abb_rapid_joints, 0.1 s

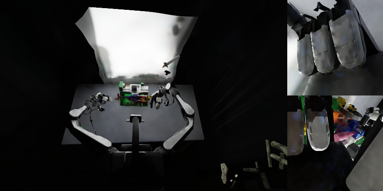R joints -17 -75 104 -141 63 110, 396 -150 133, -76 61 -21, -50 -34 80, 89, tips 34 133 70, 39 17 79, 26 76 4, 40 74 -8, 53 73 -26. L joints 45 -62 89 -8 3 -24, 510 247 78, 44 -90 -6, 68 37 -63, 28, tips 36 -100 71, 36 -46 72, 20 -73 12, 33 -72 -2, 47 -71 -16. Camera -172 -18 1301, 51 -3 -86, -1 -100 2
T_ROB_R: MoveAbsJ [-16.5,-74.8,103.8,-140.6,63.2,109.6], vmax, fine, tool0;
T_ROB_R: g_MoveTo 89.0;
T_ROB_R: Set_thumb [33.8,133.2,70.0];
T_ROB_R: Set_index [39.1,16.7,78.6];
T_ROB_R: Set_middle [26.1,75.7,4.3];
T_ROB_R: Set_ring [39.7,73.7,-8.3];
T_ROB_R: Set_little [53.0,73.2,-26.0];
T_ROB_L: MoveAbsJ [44.7,-61.8,89.0,-8.5,3.1,-24.1], vmax, fine, tool0;
T_ROB_L: g_MoveTo 27.5;
T_ROB_L: Set_thumb [36.2,-100.2,70.8];
T_ROB_L: Set_index [35.9,-46.4,72.4];
T_ROB_L: Set_middle [19.9,-72.7,11.9];
T_ROB_L: Set_ring [33.3,-71.8,-2.0];
T_ROB_L: Set_little [47.3,-71.2,-15.5];

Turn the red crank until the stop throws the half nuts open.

T_ROB_R: g_MoveTo 93.6;
T_ROB_R: Set_thumb [34.0,132.5,70.1];
T_ROB_R: Set_index [39.3,17.5,78.6];
T_ROB_R: Set_middle [26.0,75.7,4.2];
T_ROB_L: MoveAbsJ [46.5,-63.8,92.6,-1.2,-3.9,-24.0], vmax, fine, tool0;
T_ROB_L: g_MoveTo 34.8;
T_ROB_L: Set_thumb [36.3,-99.5,70.6];
T_ROB_L: Set_index [35.9,-46.6,72.3];
